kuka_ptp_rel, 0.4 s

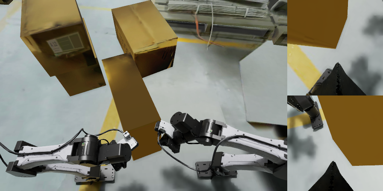R joints 65 62 54 -43 -16 4, 85 -21 204, 1 67 -74, 91 -31 -26, 0. L joints -90 51 60 -77 -13 -34, 42 135 208, 23 -36 -90, -80 -60 3, 0. Camera -140 49 940, 55 0 -83, -4 -100 -2

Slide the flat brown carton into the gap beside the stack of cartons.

R: PTP_REL {A1 2.77, A2 -8.88, A3 -18.86, A4 20.63, A5 7.39, A6 -1.16}
R: GRIP(0.2)
L: PTP_REL {A1 -10.64, A2 5.92, A3 -10.29, A4 9.41, A5 -20.10, A6 -20.86}
